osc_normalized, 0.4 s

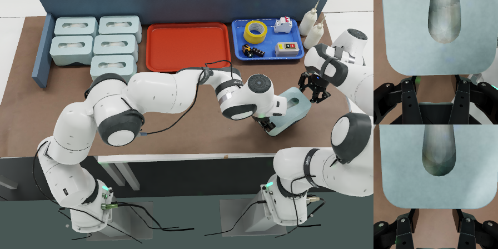R 330 -502 106, -13 18 -98, 85 52 -2, 52. L 222 -306 92, 6 -25 -97, -85 -52 8, 51. Camera -292 11 1175, 43 -1 -90, -2 -100 0

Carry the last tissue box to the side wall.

[0.001, 0.069, 0.000, 0.007, -0.001, -0.014, -0.19, 0.007, 0.063, 0.003, 0.010, 0.000, -0.012, -0.18]
